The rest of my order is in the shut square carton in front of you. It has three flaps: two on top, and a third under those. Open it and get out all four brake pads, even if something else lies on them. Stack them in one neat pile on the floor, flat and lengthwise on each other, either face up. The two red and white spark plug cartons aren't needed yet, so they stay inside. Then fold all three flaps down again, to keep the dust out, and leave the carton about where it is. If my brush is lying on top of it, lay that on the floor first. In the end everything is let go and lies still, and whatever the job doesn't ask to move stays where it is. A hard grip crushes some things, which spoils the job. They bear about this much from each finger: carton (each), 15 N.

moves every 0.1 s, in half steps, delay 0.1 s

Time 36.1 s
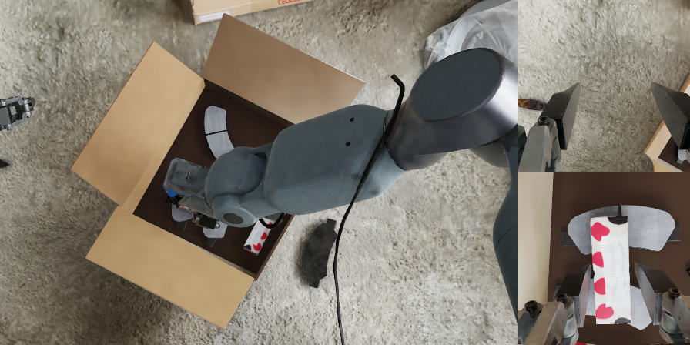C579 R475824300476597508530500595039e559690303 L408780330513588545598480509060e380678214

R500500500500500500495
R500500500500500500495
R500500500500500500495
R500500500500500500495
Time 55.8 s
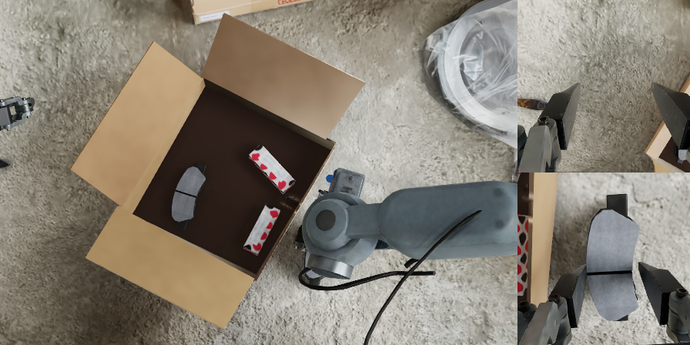C579 R524821280500600502596501472047e605704280 L408780330513588545598481509060e378673217

R506502497500500498515
R506500497500500498505 Le495482509
R504480496 Le495480509
R507462495
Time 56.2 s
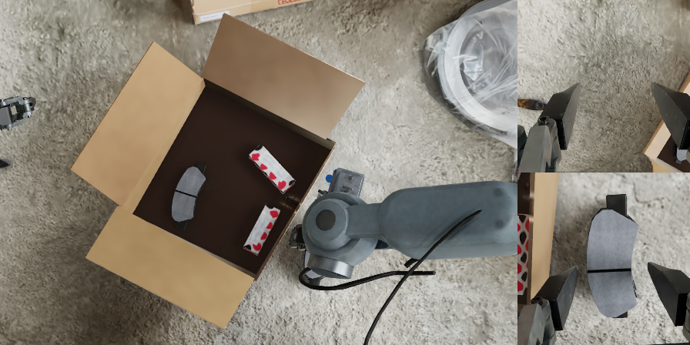C579 R524821280500600502596501472061e605703280 L408780330513588545598480509060e378672218

R514448504500498500500 L527508489494508503500
R517440512502494502500 L553516478487514507500
R529448527503482508500 L573516478487516507500
R540458535505472511500 L571516474487516507500
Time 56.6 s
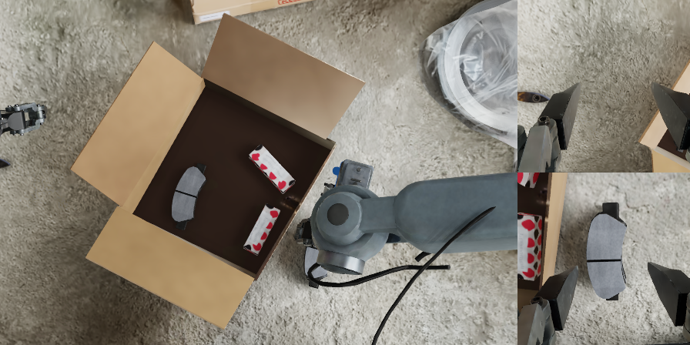C579 R526810281497600502597503476061e611697281 L414782327513591539599484505060e379673221

R554466542507472509500 L569516474485516508500e507498545
R550468538507472511500 L569516476485516508500e508494553
R552470540507472511500 L567516475485518508500
R554470538507472511500 L563518473485516508500
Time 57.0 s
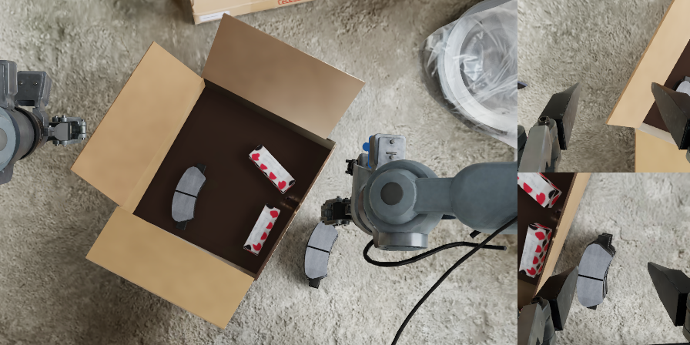C579 R535802291487599506599513498061e623685279 L428785321511596527599490495060e381674229

R552470540507474511500 L565520473485516508500
R552472542505474509500 L561520473485518510500
R549474548505472509500 L557524474487516509500
R550478552507474509500 L553526474491512507500
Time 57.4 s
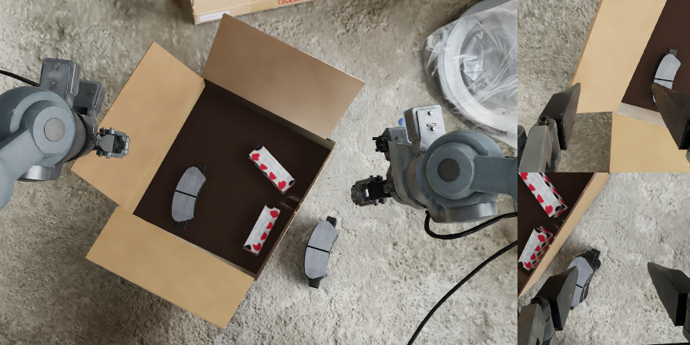C579 R543795300477597507596521520061e633673275 L442789316509598516599494484060e385674242

R550482556507476509500 L550530471491510507500
R548482556505478509500 L552534472489508507500e533492566
R545484561505478507500e510462501 L552534472489508507500e538486575
R545486565505478507500e503464510 L537532478493510511500
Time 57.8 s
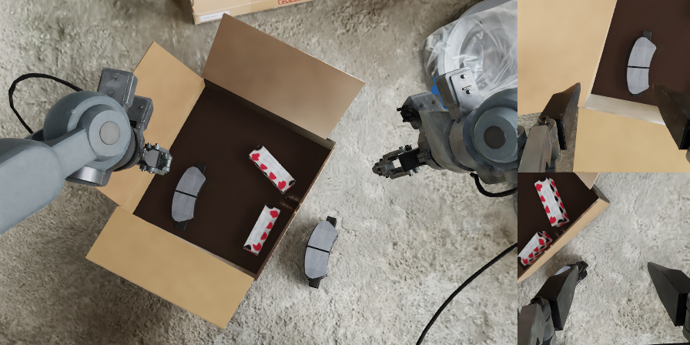C579 R550790311467594506587528540061e638666271 L456795310507599508597495478060e391677252

R543488563505478507500 L535532478491510511500
R542492557505482507500 L535530478491508507500
R534496540504490504500 L518522486495506506500e532478552
R531498532502492502500e494478515 L499514490497502506500e523462549
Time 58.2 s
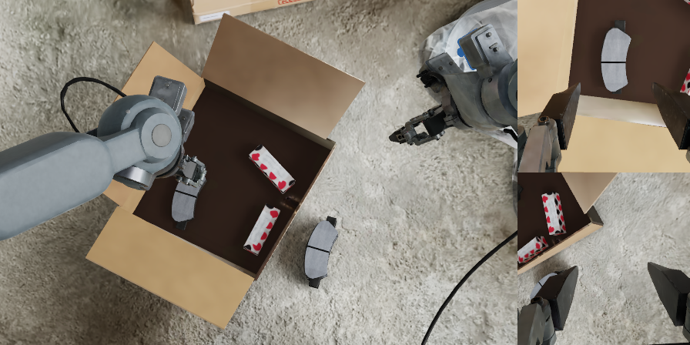C579 R555786323460591505578531555061e638661273 L467801305504600502596497471060e399679262

R525498525502490502500e490476521 L486506500499502508500
R525500527502492500500 L484504502499500506500
R520502520502494500500 L484504500e515466530
R516502516502496500500 L484504502e516458536
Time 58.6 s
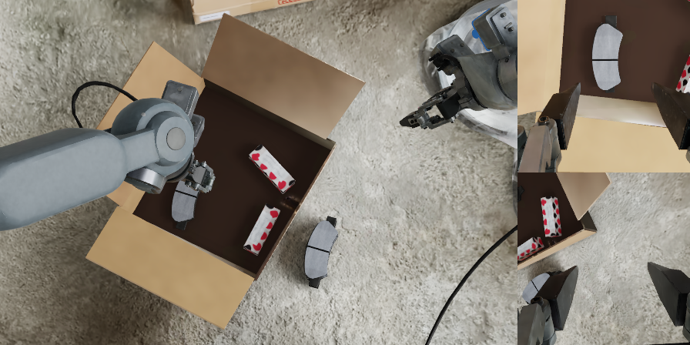C579 R558785329457590503573532561061e636658276 L470803304503600501595497470060e402676267

R515502512500496500500e490484515 L479502506501502506500
R515502512500496500500e488480519 L477502503499502506500
R517500514500496500500 L480502502e515468526
R517502512500496500500 L481502504e517462530
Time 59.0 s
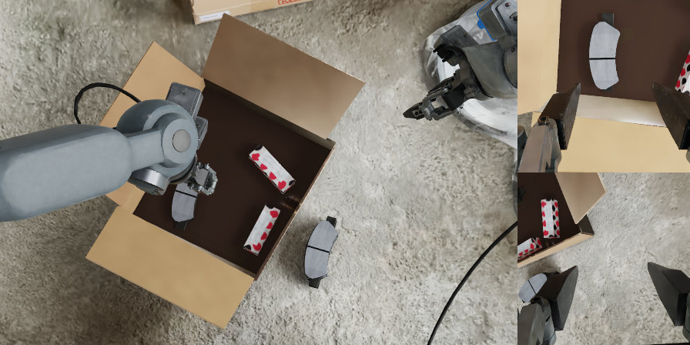C579 R559784332455589502570533564061e635655279 L470803303503600500595497469060e404672271

R513504508 L475500507501500506500
R510504501 L473500505501498506500
R508506497e495490508 L475500507
R508506497e495490508 L475500505
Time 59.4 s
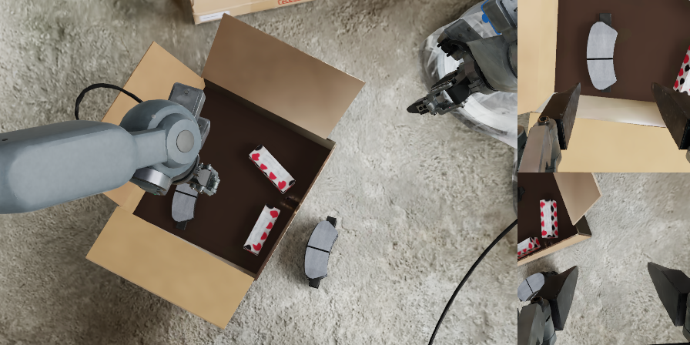C579 R560784333455589502569533565061e634655279 L471803303503600500595497469060e406669274

R508506497 L477500505
R508504497 L483500504
R506504499 L490500503
R504502500 L494500501
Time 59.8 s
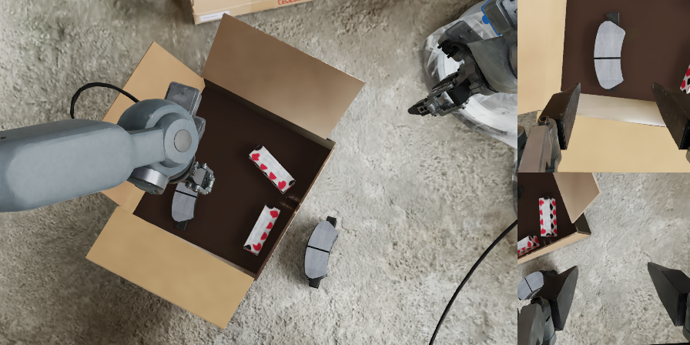C579 R560784333455590502569533565061e634654280 L469803304501600500595499469060e406668274

L496500502
hold
hold
hold
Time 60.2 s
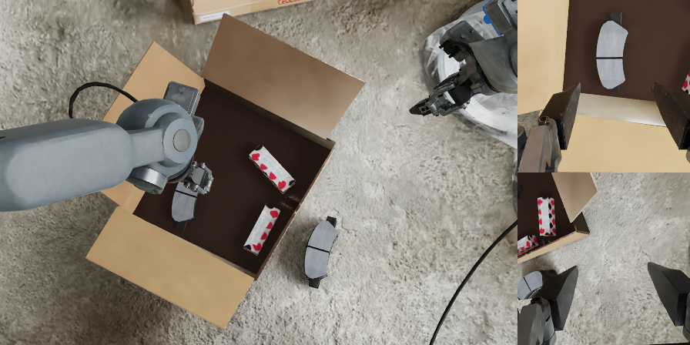C579 R561784333456590502569533564061e634654280 L468803304501600501595500470060e407669274

hold
L500530500
L498560498
L497568492
L497568494e533530514
L498572498e539532514
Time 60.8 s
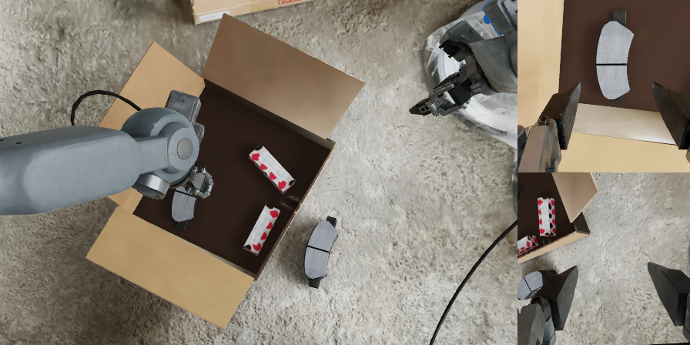C579 R561784333456590502569533564061e634654280 L468814304501600501595499470060e410674275

L494568497
L492560497
L498552500
L500538498
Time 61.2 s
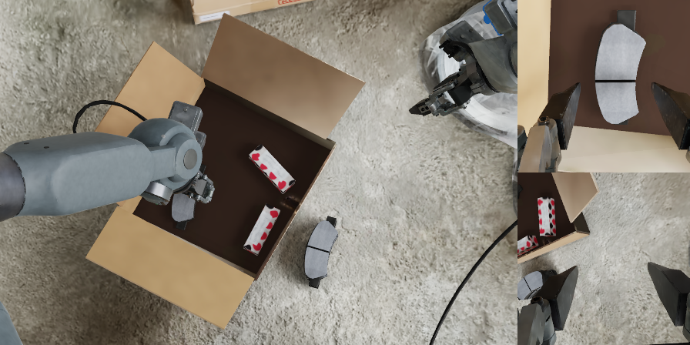C579 R561784333456590502569533564061e634654280 L467826304501600501595500470060e416680277

L500524498
L500512500500500500467e515498512
L502504498500500500467e515492514
L500500500500502502478
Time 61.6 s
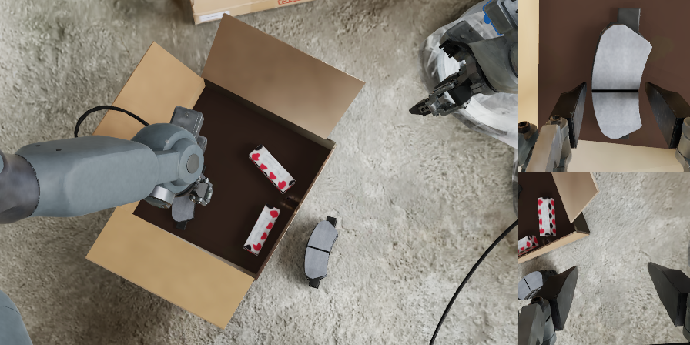C579 R561784333456590502569533564061e634654280 L468831303501600500596499470048e419683278

L498500502500502500482
L496488502500500500482
L498476502500500500482
L510452497
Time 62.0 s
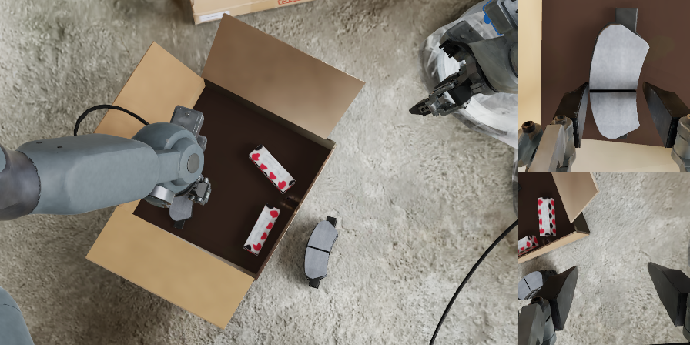C579 R561784333456590502569533564061e634654280 L467830303500600501595500470046e419681279

L525434491e485454510
L557430480e496460514
L578434471
L593436458
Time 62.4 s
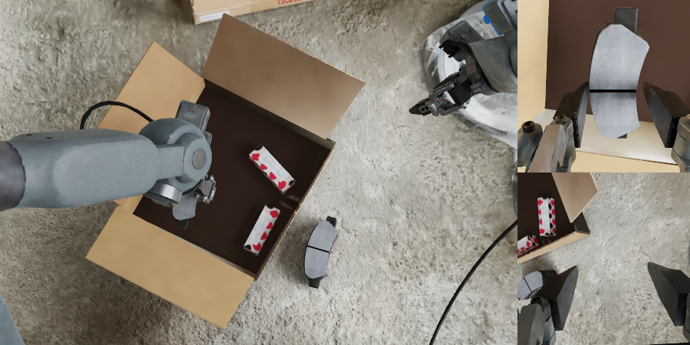C579 R561784333456590502569533564061e634654280 L471818301499600501596501471046e417674280

L599436461
L563460479
L527484493
L502496502
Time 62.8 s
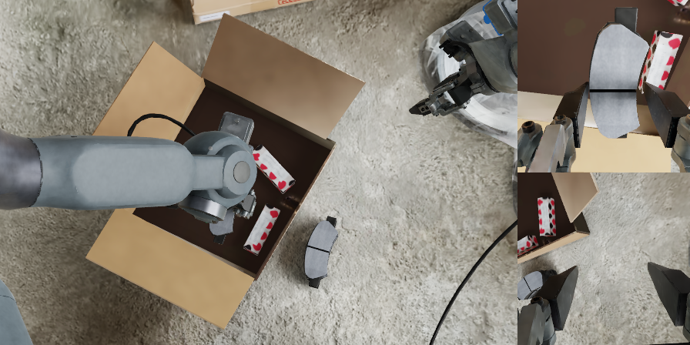C579 R561784333456590502569533564061e634654280 L486809295500600500595500470046e420672283

L502498500
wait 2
L530500487
L555502476
L578502467
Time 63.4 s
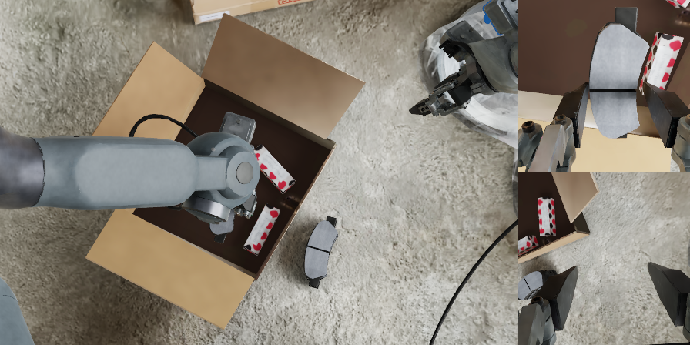C579 R561784333456590502569533564061e634654280 L488809294499600501596501471046e421673283

L576502466
L568502471e527550493
L568502471e526556487
L572504468498498498490
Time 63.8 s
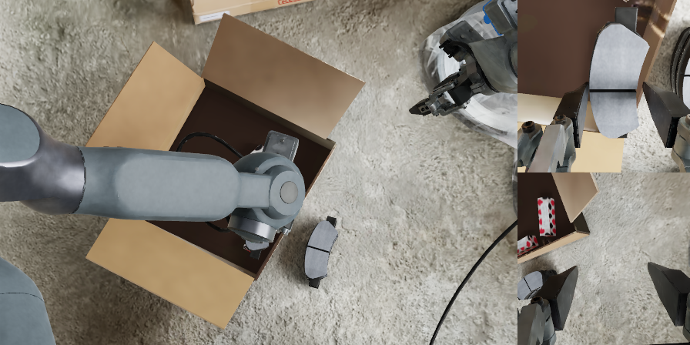C579 R561784333456590502569533564061e634654280 L501809288500600501595501470046e429680284

L572502472
L567504473
L567508473e537560478
L565508473500498500490e531566471
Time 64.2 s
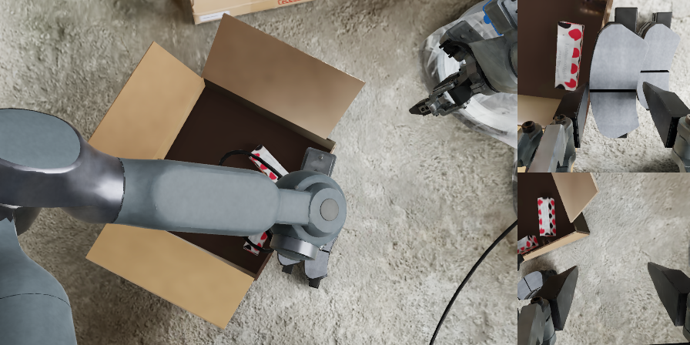C579 R561784333456590502569533564061e634654280 L514810283500600501595500470046e437687284

L553518474
L540526486500496498490
L517534496e511542471
L506536499e502546466
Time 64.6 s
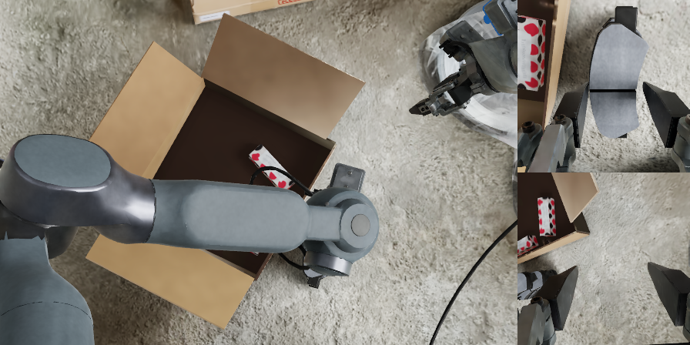C579 R561784333456590502569533564061e634654280 L523814279500600501596500472046e443697279

L503528494
L502518500
L504508502500498498517
L504502500500500498517e494520479
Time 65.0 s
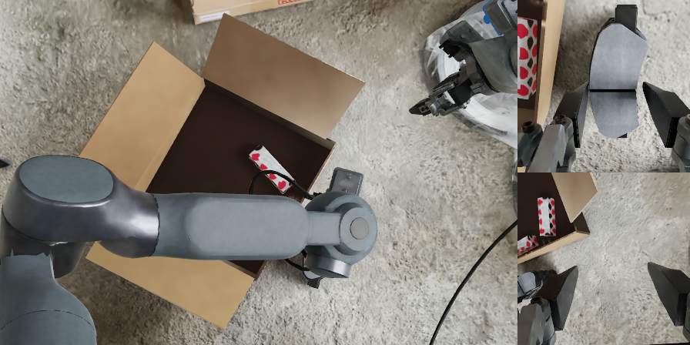C579 R561784333456590502569533564061e634654280 L523819279500600501596500473047e443703275

L504498498500500500514e493524477
L503496492
L504476496
L502460498
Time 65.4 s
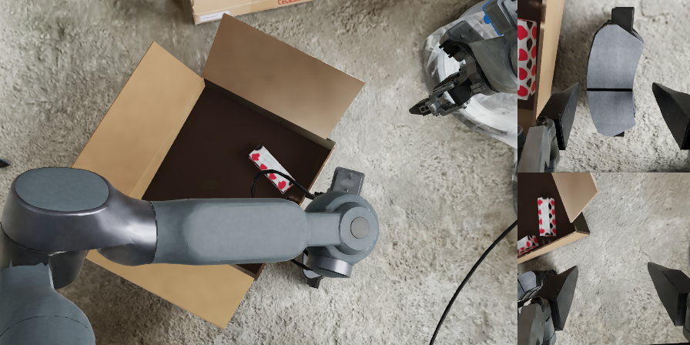C579 R561784333456590502569533564061e634654280 L523818279500600501596501473062e441705273

L495450506500498498460e471496493
L487448509502498496460e461496490
L468460517507494493460
L453470525511490493468
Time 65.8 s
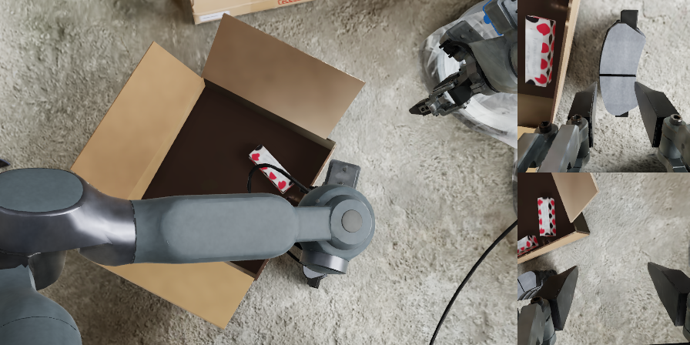C579 R561784333456590502569533564061e634654280 L521809280501600502597500475026e435703272

L440476530513488493479
L445476528511490491493
L447478524511490493500
L447478528513490493500
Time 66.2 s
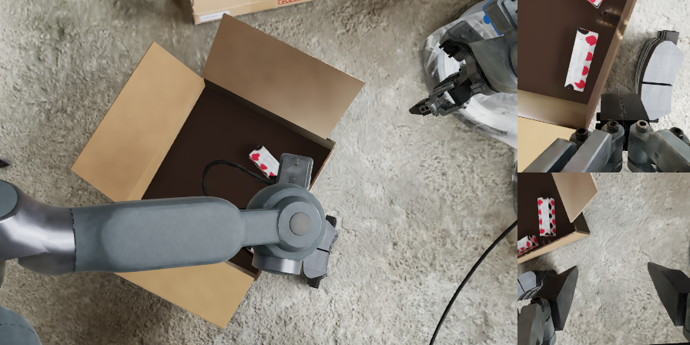C579 R561784333456590502569533564061e634654280 L508805287505599511598497483000e420698268

L447478526511490491500
L443480528511490493500
L444480530511490493500e441482455
L445480528511490491500e441484449
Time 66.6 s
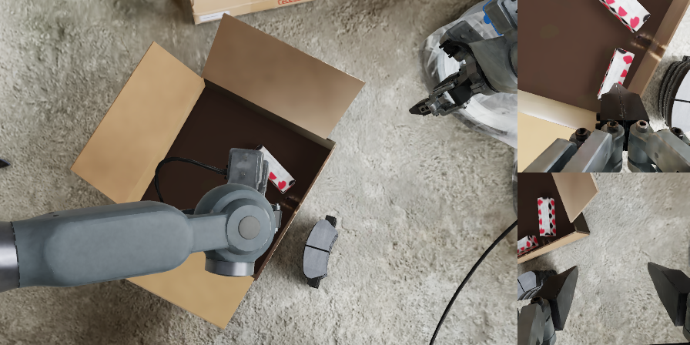C579 R561784333456590502569533564061e634654280 L496800293508598520599494490000e408693261

L443482526511488493500
L443480524511488493500
L445478528511490491500
L440480530511490493500
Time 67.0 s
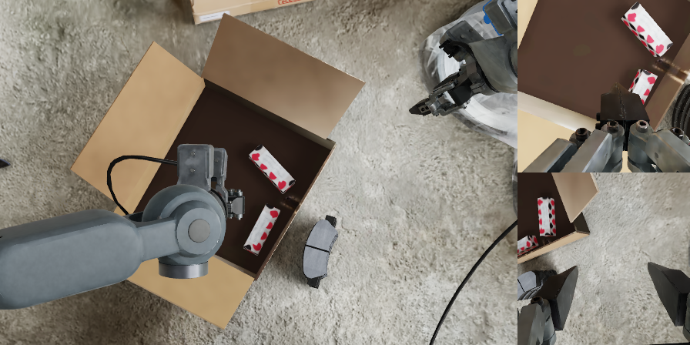C579 R561784333456590502569533564061e634654280 L484797299511595529599489497000e397688252

L440480531513488493500
L440480531513488493500
L440482530511490493500
L440486530513490493500e472484448
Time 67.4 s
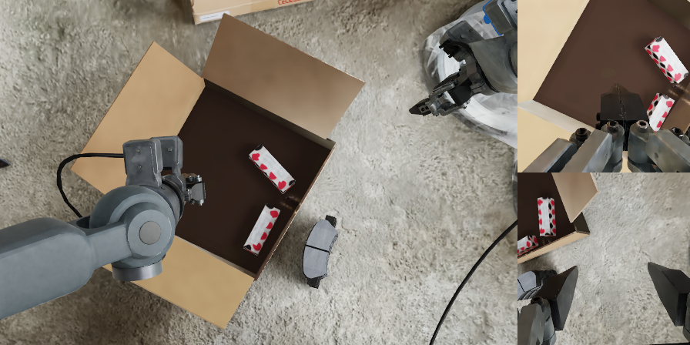C579 R561784333456590502569533564061e634654280 L471793305513592538599484504000e388682243

L438488531513488495500e476486449
L437496525504492496500
L434496533
L429496536
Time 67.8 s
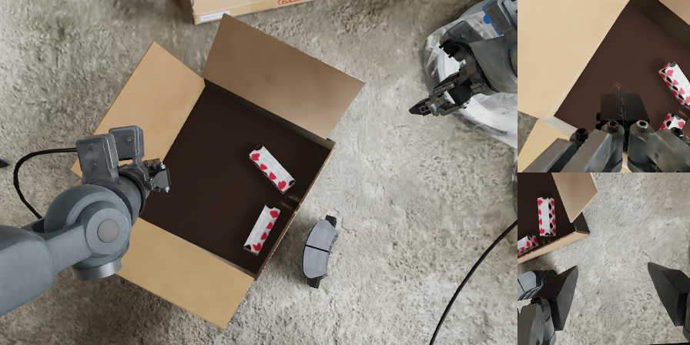C579 R561784333456590502569533564061e634654280 L459790311514589544598480508000e383678234

L429500536
L430506532
L432506531
L455504521
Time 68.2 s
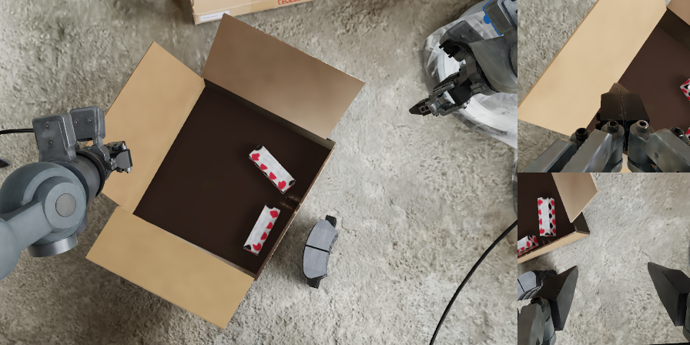C579 R561784333456590502569533564061e634654280 L446791318514589544598480508000e381674231

L464502520e497502490
L468502517e497502488
L462504516
L471506511
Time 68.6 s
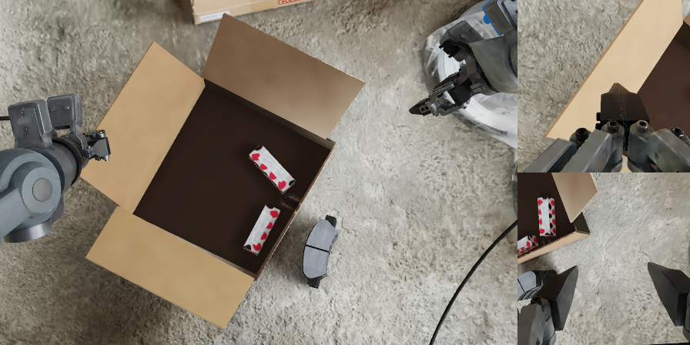C579 R561784333456590502569533564061e634654280 L439791322514588544598480509000e380673230

L477504509
L481500510
L483500508
L483502508
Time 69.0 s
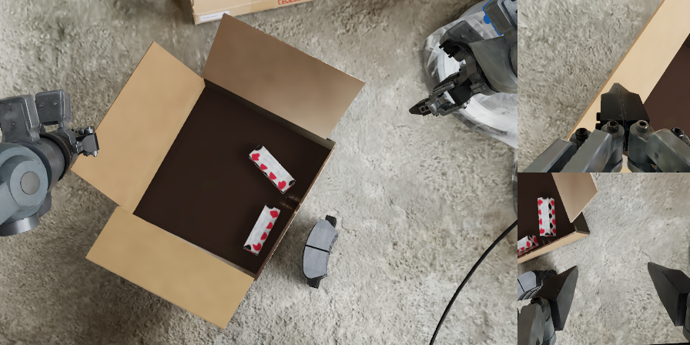C579 R561784333456590502569533564061e634654280 L435791323514589544598480509000e380673230

L483502508
L483500508
L489500505
L494500501
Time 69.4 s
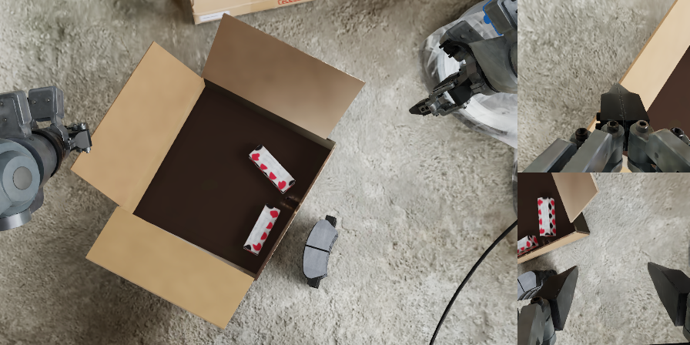C579 R561784333456590502569533564061e634654280 L433792325514589544598480509000e380673230

hold
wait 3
L495530508
L494560513
L495554508
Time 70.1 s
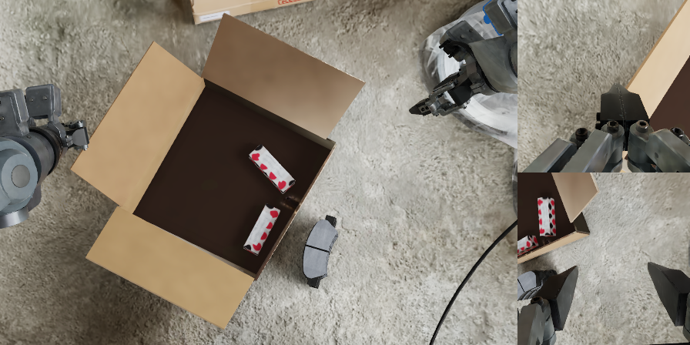C579 R561784333456590502569533564061e634654280 L432795327514588545598480509000e381674231

L494540497
Re493486511 L494534499
Re490482513 L526516483
L550496467
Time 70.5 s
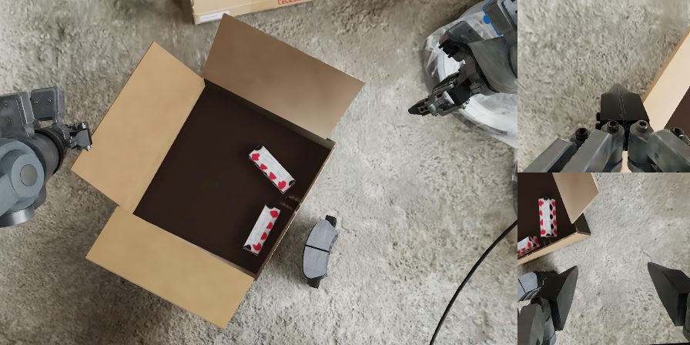C579 R561784333455589502569533564061e633653281 L431802327513588545598481509000e383677233

L571482460
L576480454e498510482
L576486454498504496500e500512484
Re490482513 L584494449497504494500
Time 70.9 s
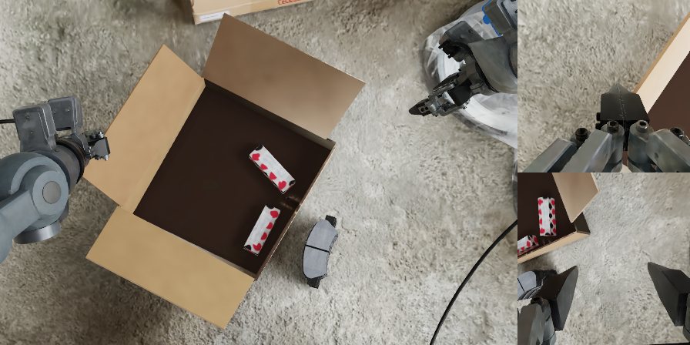C579 R561785333456590502569533565061e633652282 L438797323510588547598483511000e383678231

Re488482515 L595498442495504493500
L597502439495506493500
R491500507500496502460 L583514445496504496500
R482502516500492504460 L568522453
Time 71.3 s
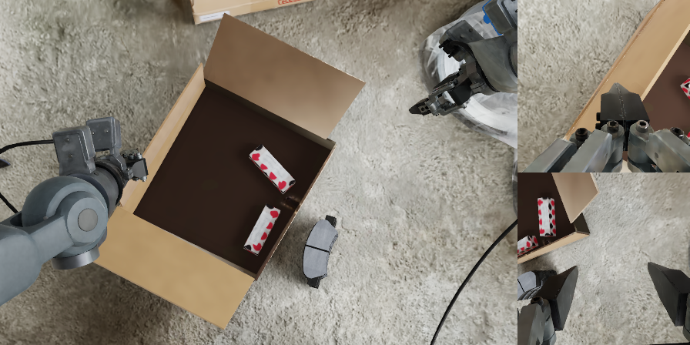C579 R561784333455590501569533565057e631650284 L453796315513588546598481509000e384681231

R477502526502490504460 L567526455
R479502526502490502466e464492536 L561538461
R479502526502490502478e462490538 L554548466
R483500524500490502491 L546554467e530550501
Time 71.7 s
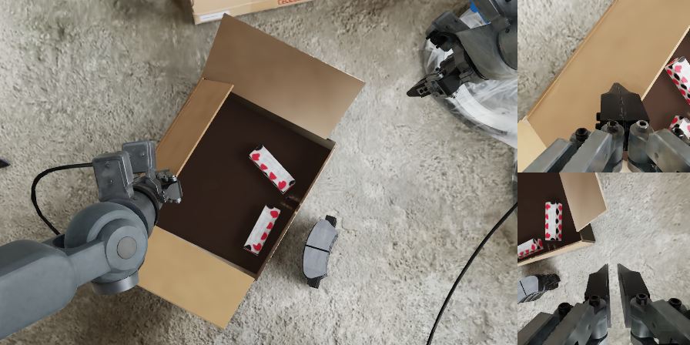C579 R555785337453588498563535570004e626651289 L465801308514588546598480509000e388688233

R487500527500492502500 L533562474e530550497
R485502528502492502500 L525570479
R483504524502492502500 L516568484
R481502526502490502500 L507550489
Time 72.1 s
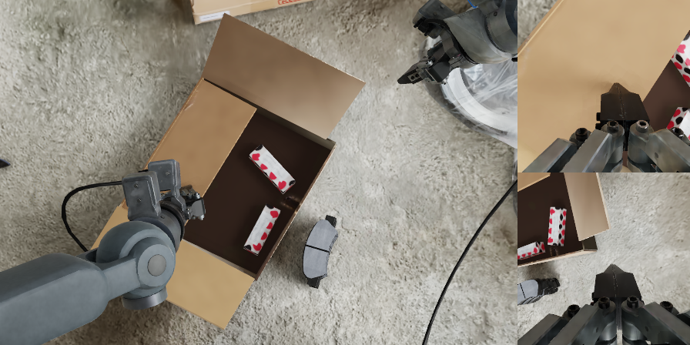C579 R552785341451587495557536573000e620652294 L472813304514588546598480509000e393696234

R479500526502490502500 L501536492
R479500526502490502500 L492494481496496496500
R479500524502490504500 L484460464495492491500
R479502524502492504500 L482442460493492489500
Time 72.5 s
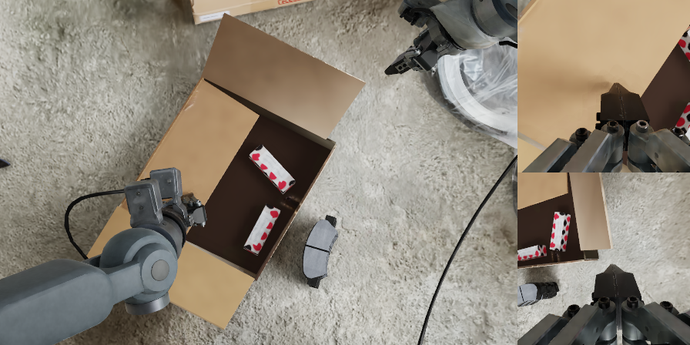C579 R547786345450586491551538577000e614654298 L470816301514588545597479511000e394697232

R479502524 L489440458493492487500
R477502524502496500500e466500520 L488438460495492487500e464460448
R475500521e466500520 L486440462495492489500e468458448
R478504518 L487448454493492487500
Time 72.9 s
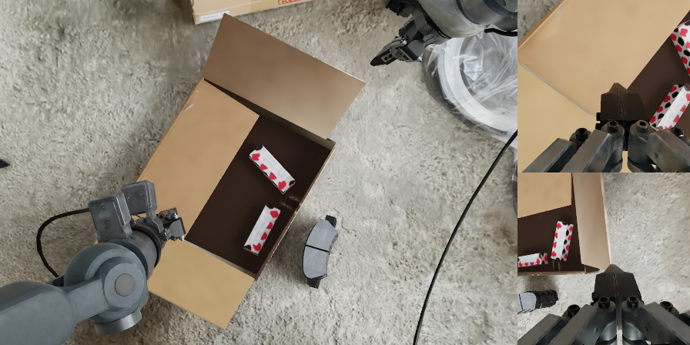C579 R542786348448585490547538579000e609656302 L466805293518589542594472519000e385688223

R478504518 L484452450495492487500
R476504515 L478454447495492489500
R474502517 L478462441497496494500
R474502517 L474470441
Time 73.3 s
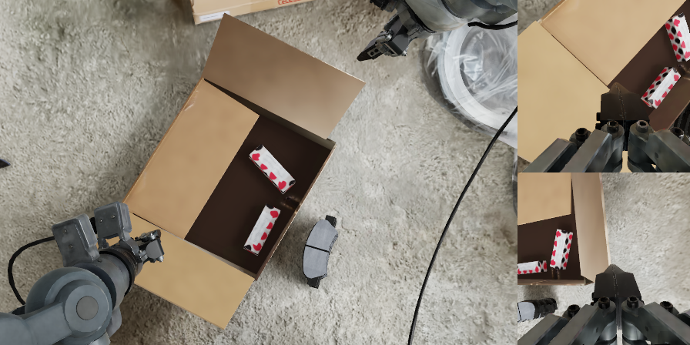C579 R537788351449585489547538579000e604658304 L460795283522589540591466525000e379677214

R472502515 L475478435
R474502515 L475486437
R478502514 L480492445
R485500512 L485496454
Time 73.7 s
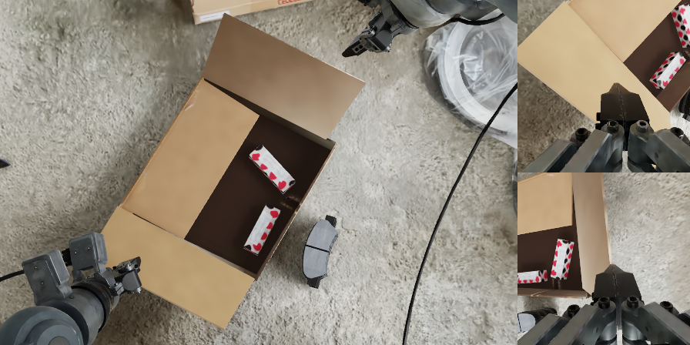C579 R531789353449585489547538579000e600660306 L454791272522589541591466525000e376666206

R491498511 L493498471
R493498511 L495500475
R491498509 L493498477
R489498509 L491498475
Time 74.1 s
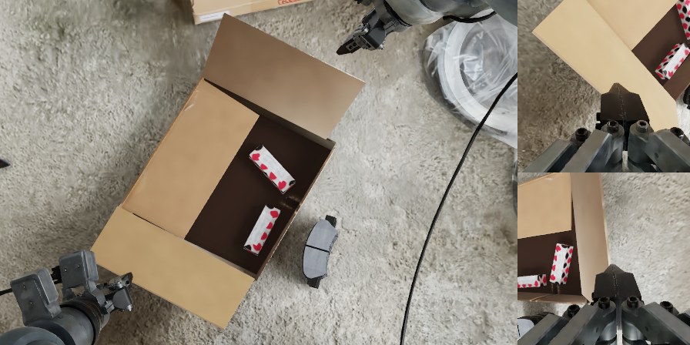C579 R529790354449585489547538579000e598661306 L452790267523589540591466525000e376662203

R491498507 L494498479
R493498507e481490508 L496500481
R495498508e481488510 L496500481
R499498510 L496500481
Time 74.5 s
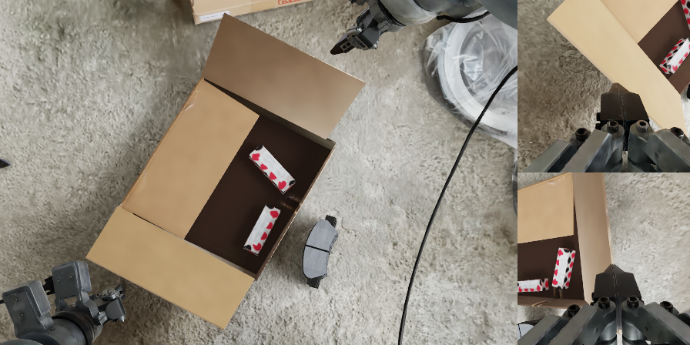C579 R527790354448585489547539579000e596661307 L450790263523589540591466525000e375659202

R499496512 L496498481
R497494510 L499500488
R499494506 L503500494
R499496506 L504500496
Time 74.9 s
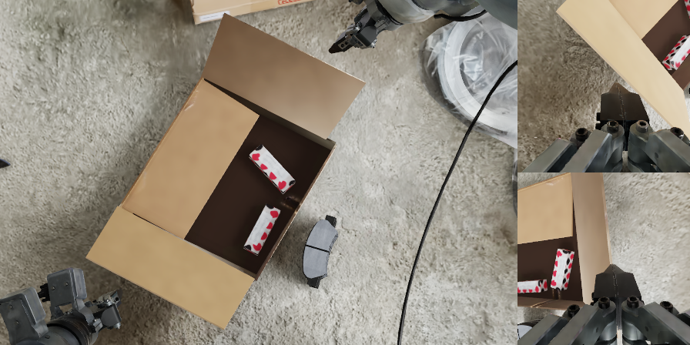C579 R527790354449585489547538579000e595661308 L449789261523589540591466525000e375657201

R501496506 L502500496
R500496504 L502500496
R502498504 L502502496
R500498502 L502502496
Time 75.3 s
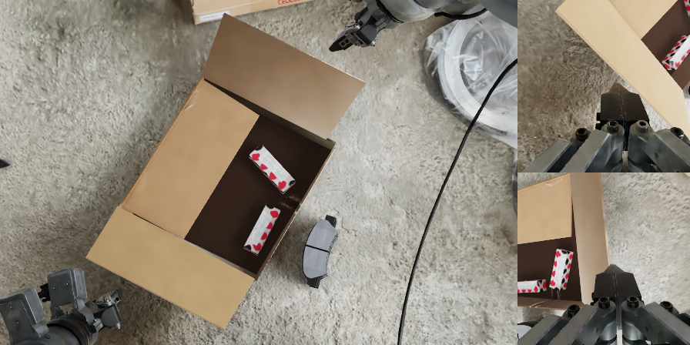C579 R527790355449585490547538580000e594660308 L449789261523589540591466525000e375657201

hold
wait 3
R505518511 L497520492
R512534519 L494542483
R509556505 L498560496
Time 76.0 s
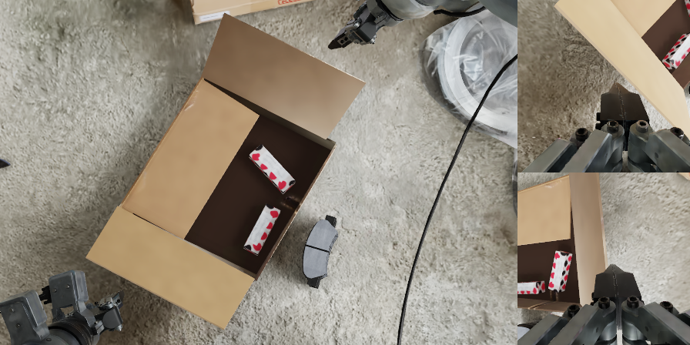C579 R527791356448585490547538580000e593662308 L449792260523588540590465525000e375659201

R501568490 L504564517
R494562479 L507552523
R496544485 L500538518
R497532494 L500530516
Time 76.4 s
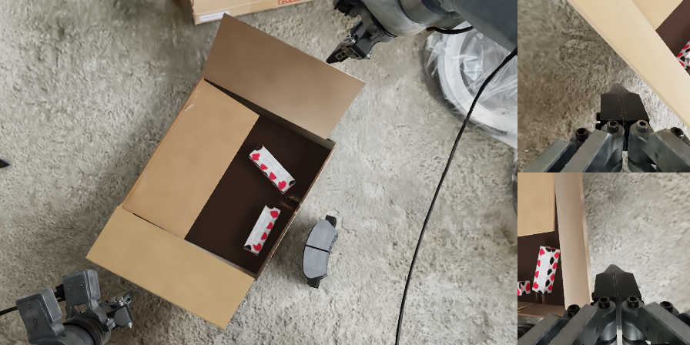C579 R527803354449585489547538580000e589670307 L451803262524589540590465525000e377668205

R485488474 L510494533
R473450451 L520458553
R464440442 L531444568
R459454437 L533450568
